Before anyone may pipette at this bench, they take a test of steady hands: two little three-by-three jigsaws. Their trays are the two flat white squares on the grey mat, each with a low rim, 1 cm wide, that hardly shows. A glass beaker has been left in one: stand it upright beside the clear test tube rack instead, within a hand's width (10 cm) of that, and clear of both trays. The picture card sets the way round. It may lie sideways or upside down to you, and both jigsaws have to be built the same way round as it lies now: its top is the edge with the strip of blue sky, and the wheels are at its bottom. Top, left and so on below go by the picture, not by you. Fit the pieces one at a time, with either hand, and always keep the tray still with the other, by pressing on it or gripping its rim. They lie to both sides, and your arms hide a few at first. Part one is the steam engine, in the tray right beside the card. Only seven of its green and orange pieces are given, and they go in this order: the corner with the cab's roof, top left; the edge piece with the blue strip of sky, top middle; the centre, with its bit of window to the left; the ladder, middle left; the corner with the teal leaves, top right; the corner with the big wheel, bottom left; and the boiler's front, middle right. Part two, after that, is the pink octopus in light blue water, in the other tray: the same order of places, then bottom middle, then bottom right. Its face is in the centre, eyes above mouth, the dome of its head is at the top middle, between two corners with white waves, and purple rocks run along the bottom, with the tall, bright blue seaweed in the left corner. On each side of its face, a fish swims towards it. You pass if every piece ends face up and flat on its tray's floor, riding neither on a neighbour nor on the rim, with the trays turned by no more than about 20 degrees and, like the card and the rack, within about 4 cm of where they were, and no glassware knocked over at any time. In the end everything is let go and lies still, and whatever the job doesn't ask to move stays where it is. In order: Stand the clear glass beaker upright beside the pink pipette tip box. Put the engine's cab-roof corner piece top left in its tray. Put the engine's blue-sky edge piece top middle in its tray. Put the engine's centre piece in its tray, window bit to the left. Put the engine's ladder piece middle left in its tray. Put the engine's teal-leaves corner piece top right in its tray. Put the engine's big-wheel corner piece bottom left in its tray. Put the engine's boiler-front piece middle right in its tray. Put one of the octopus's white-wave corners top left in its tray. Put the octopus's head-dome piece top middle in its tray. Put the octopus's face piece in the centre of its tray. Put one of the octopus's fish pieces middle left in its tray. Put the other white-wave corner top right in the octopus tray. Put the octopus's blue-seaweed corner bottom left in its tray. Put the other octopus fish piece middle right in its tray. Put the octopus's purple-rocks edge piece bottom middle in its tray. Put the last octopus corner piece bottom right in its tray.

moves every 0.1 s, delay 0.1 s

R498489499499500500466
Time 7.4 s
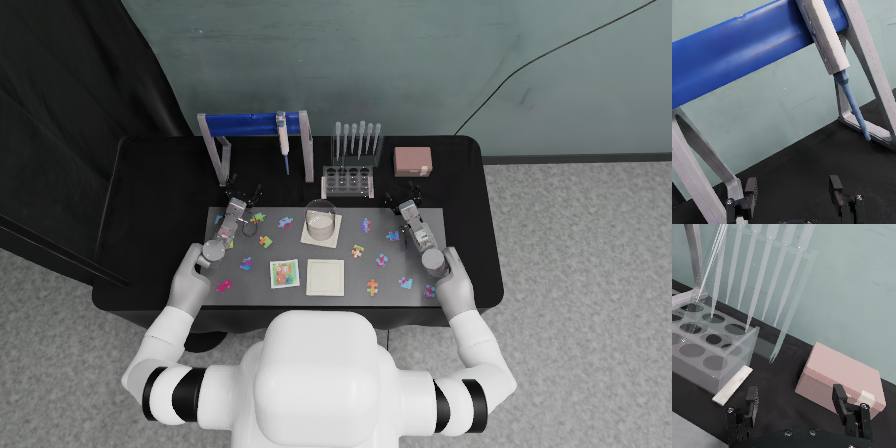C568 R548777392470514594588466533070e588747256 L432771396527508596590534472070e393744259

R497478498498499500466
R482461491491497499476
R468453483483495497494
R451452476480492496500
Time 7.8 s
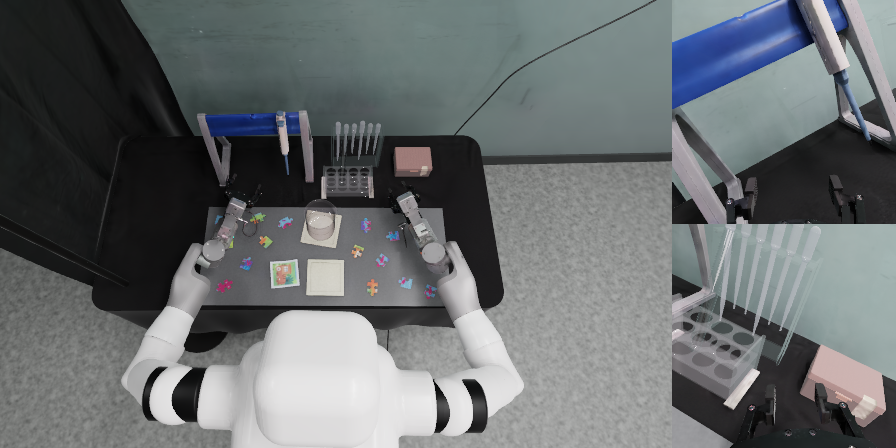C568 R543769390469527591587470539037e591744257 L432771396527508596590534472070e393744259

R447460475477491494500
R441474473475490493500
R439479474475490492500
R437487473475490490500
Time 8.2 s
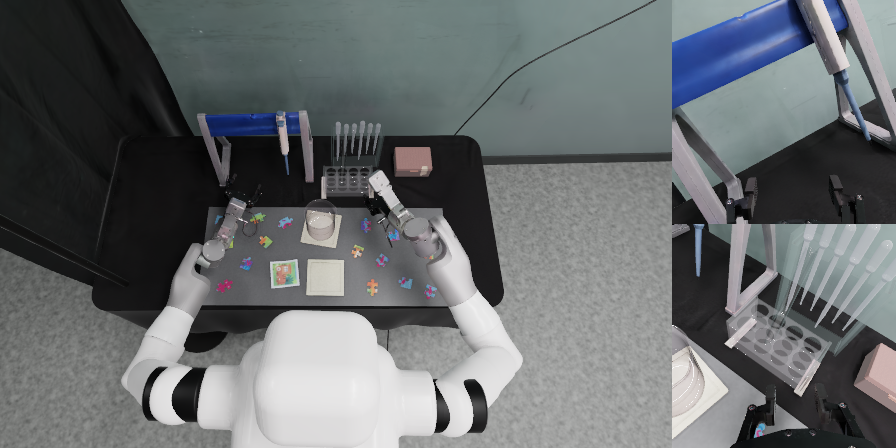C568 R523759379463561570579482558037e591739270 L432771396527508596590534472070e393744259

R438489474475490489500
R443499470471490481500e488387592
R439502463466489475500e461363595
R443505463470491475500e447377580
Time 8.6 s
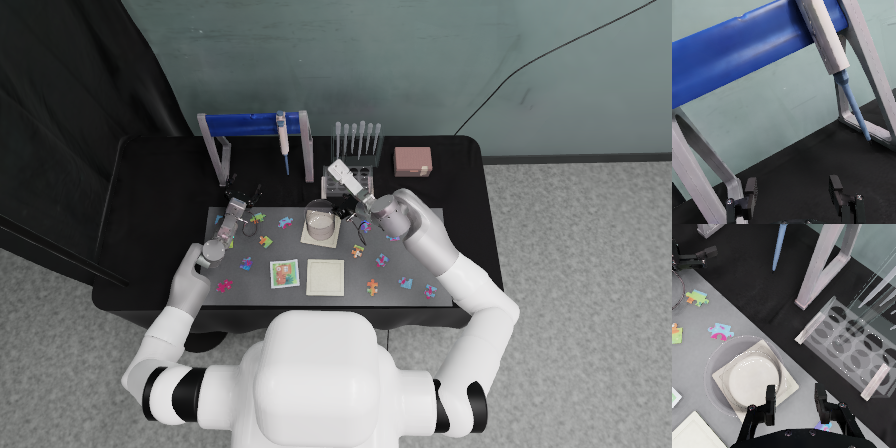C568 R499757370457578546570496571037e586724292 L432771396527508596590534472070e393744259

R451507467477494475500e439395563
R472509482486498479500e451420541
R488511494495500486500e467447522
R501505506502501494500
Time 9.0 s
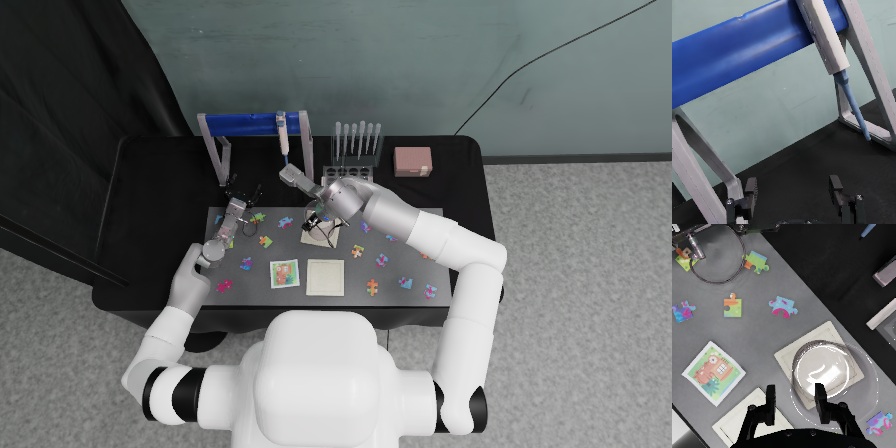C568 R482760359470593521564503577037e573699311 L432771396527508596590534472070e393744259

R504503503
R501500502
hold
hold
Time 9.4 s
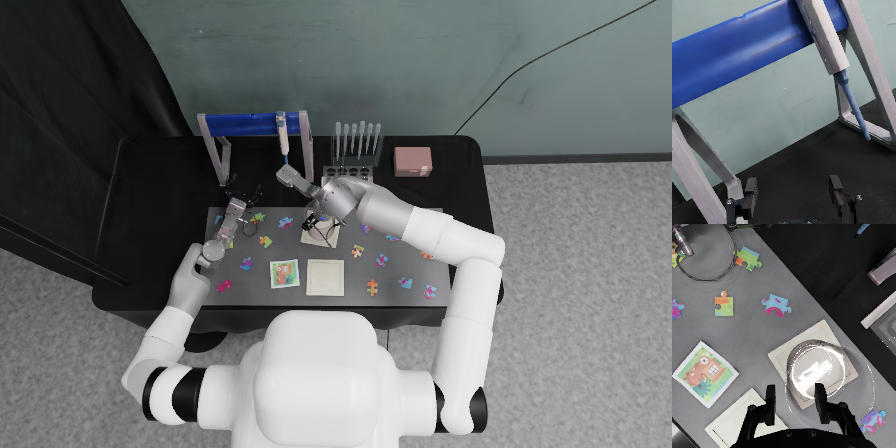C568 R482762360473594522565501576037e570694312 L432771396527508596590534472070e393744259

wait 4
R498504499500500500490
R497508498500500500490
R497519496500499499493e496495502
R497528496e495496502
R500526498
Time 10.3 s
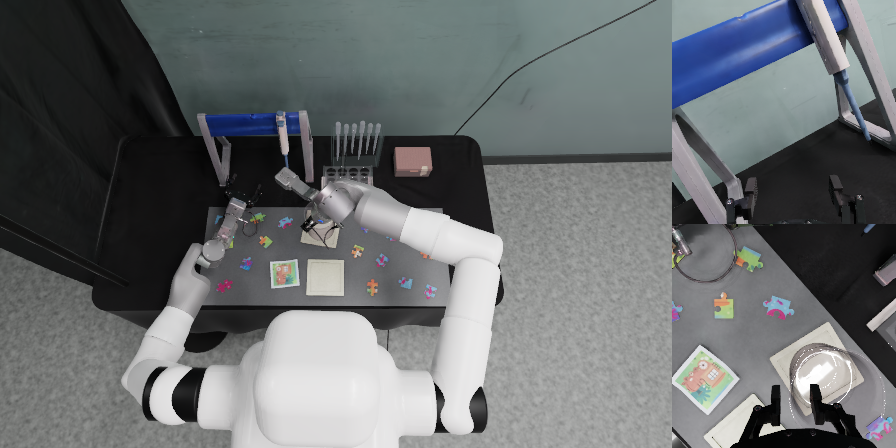C568 R481766360473594522565500576028e569694312 L432771396527508596590534472070e393744259

R501522498
R500517497
R500512497e497493501
R500506498499500501473e498490501
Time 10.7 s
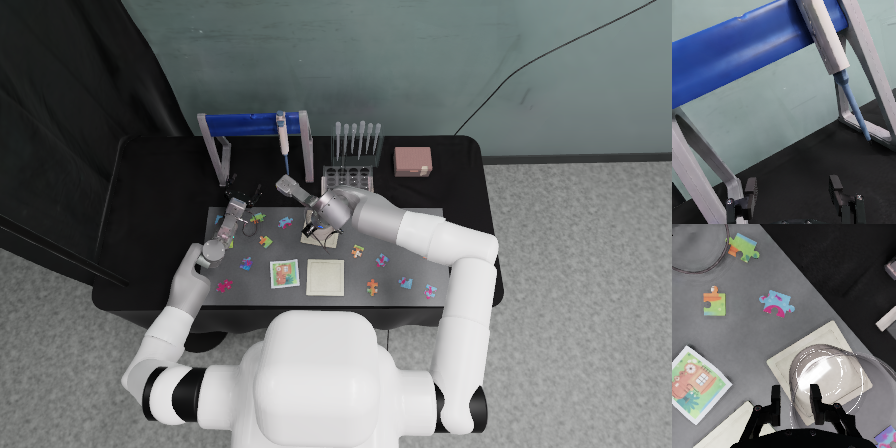C568 R481774359474594522565500576027e568695313 L432771396527508596590534472070e393744259

R502501501500500500473
R501499501500500500484
R501500499500500500494
R501501499500500500494
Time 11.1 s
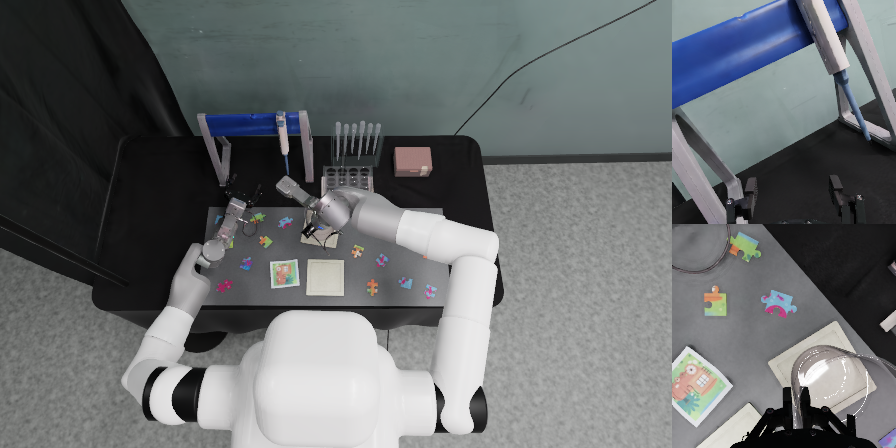C568 R481775359473594522564500576007e568693313 L432771396527508596590534472070e393744259

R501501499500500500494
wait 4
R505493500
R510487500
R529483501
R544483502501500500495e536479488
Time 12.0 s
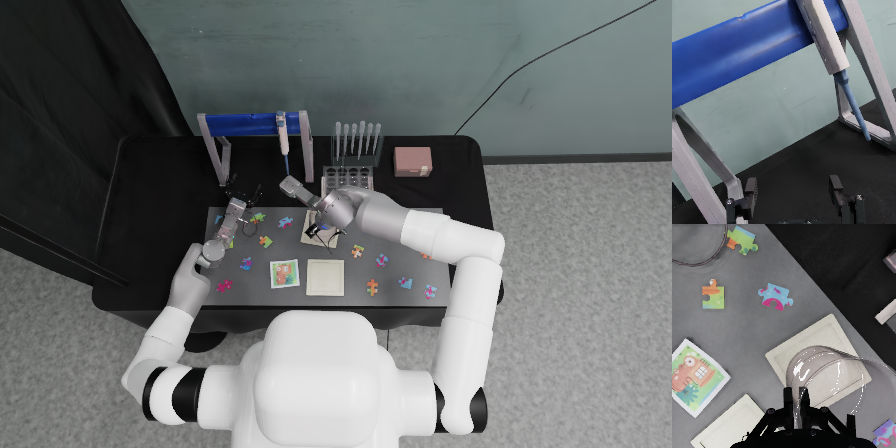C568 R485773358474594521564501577006e572691312 L432771396527508596590534472070e393744259

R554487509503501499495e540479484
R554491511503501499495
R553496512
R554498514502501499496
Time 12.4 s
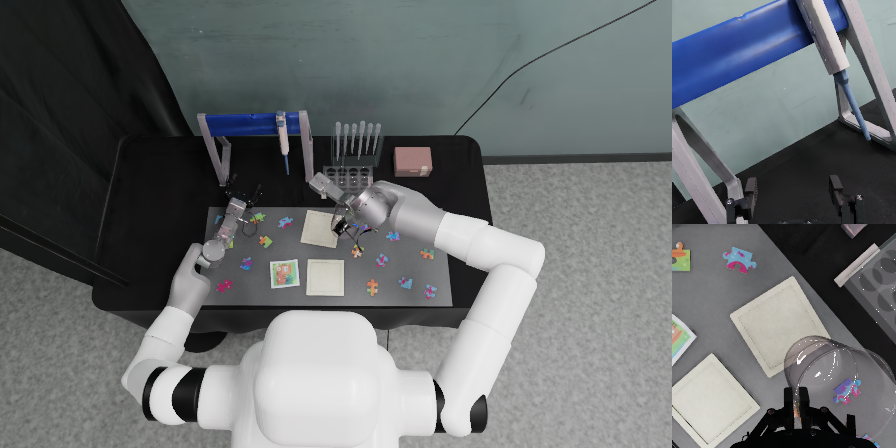C568 R505769359474594523564499577006e586686305 L432771396527508596590534472070e393744259

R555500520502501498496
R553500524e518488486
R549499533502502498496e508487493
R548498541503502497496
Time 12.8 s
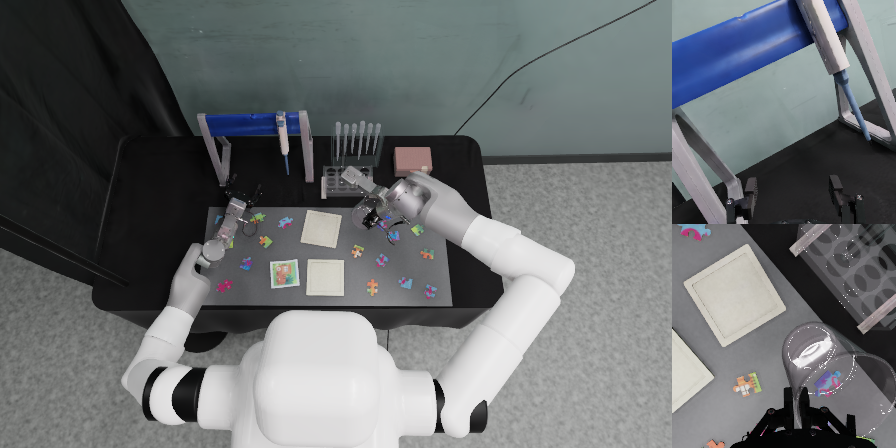C568 R525769366475594523564498577006e594683299 L432771396527508596590534472070e393744259

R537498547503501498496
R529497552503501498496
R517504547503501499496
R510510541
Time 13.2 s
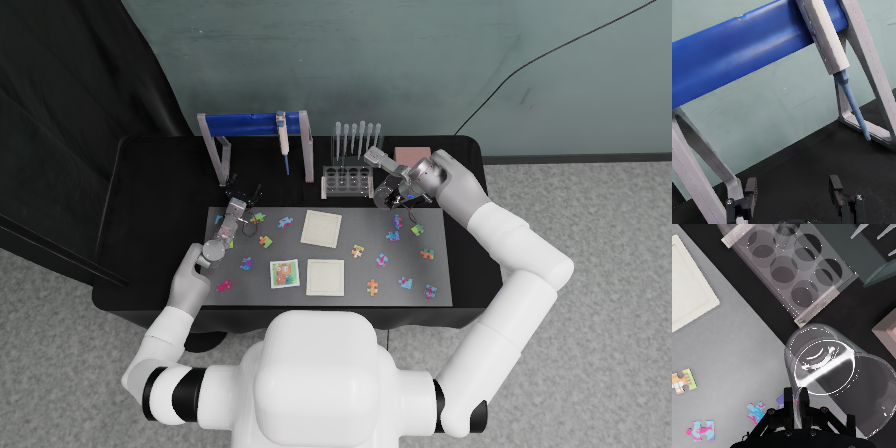C568 R540770383478594526564494576006e591681301 L432771396527508596590534472070e393744259

R502513524
R503515511
R503515500
R504515496
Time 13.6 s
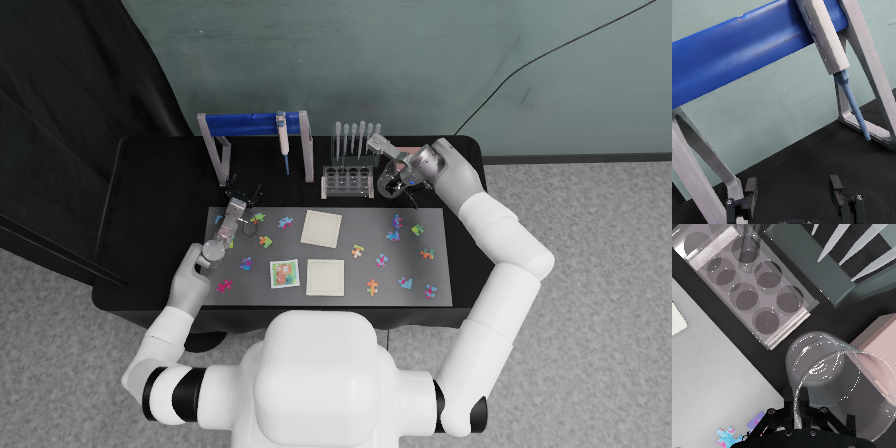C568 R540771393476593529564493576006e585683305 L432771396527508596590534472070e393744259

R505515494498500498496
R506516494498500498496
R506516493497501498496
R506515493497501498496
